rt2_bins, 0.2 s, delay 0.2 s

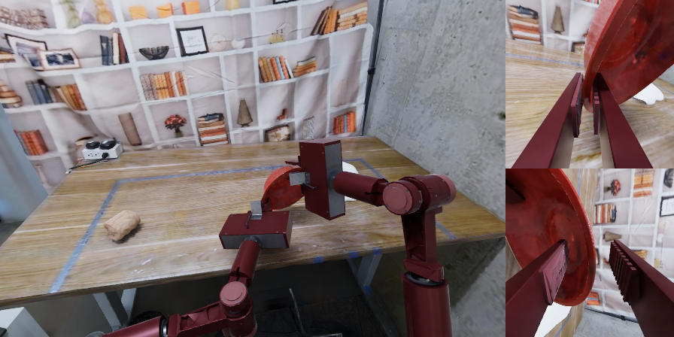R 715 -105 200, 85 40 -35, 32 14 94, 35. L 715 -40 91, 97 -24 -6, -22 -94 27, 7. Base. Camera 175 0 524, 86 0 -51, 0 -100 0

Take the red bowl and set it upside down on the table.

0 128 128 128 128 128 128 224 128 128 128 128 128 128 255 128 128 128
